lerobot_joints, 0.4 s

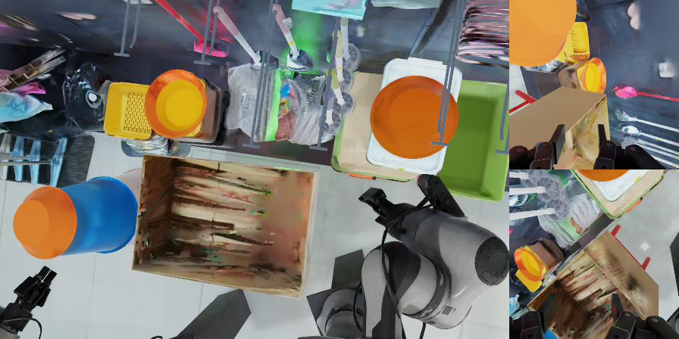R joints -23 -40 -25 -158 13 117 22, 289 -471 1018, 28 36 -89, -89 -25 -38, 64. L joints -11 2 60 -149 -71 116 53, 407 476 909, 61 -57 -54, 42 -35 84, 40. Camera 391 -448 1999, 7 20 -98, -34 -91 -21
{"right_j1.pos": -22.9, "right_j2.pos": -40.3, "right_j3.pos": -24.5, "right_j4.pos": -157.7, "right_j5.pos": 13.3, "right_j6.pos": 117.5, "right_j7.pos": 22.2, "right_grip.pos": 72, "left_j1.pos": -10.9, "left_j2.pos": 1.9, "left_j3.pos": 59.7, "left_j4.pos": -148.5, "left_j5.pos": -71.2, "left_j6.pos": 115.8, "left_j7.pos": 52.8, "left_grip.pos": 45}

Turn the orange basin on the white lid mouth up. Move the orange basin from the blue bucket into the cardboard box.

{"right_j1.pos": -23.9, "right_j2.pos": -15.4, "right_j3.pos": -38.2, "right_j4.pos": -147.4, "right_j5.pos": 28.1, "right_j6.pos": 111.4, "right_j7.pos": 31.3, "right_grip.pos": 61, "left_j1.pos": 5.8, "left_j2.pos": 31.5, "left_j3.pos": 46.3, "left_j4.pos": -151.8, "left_j5.pos": -113.7, "left_j6.pos": 90.1, "left_j7.pos": 74.7, "left_grip.pos": 35}
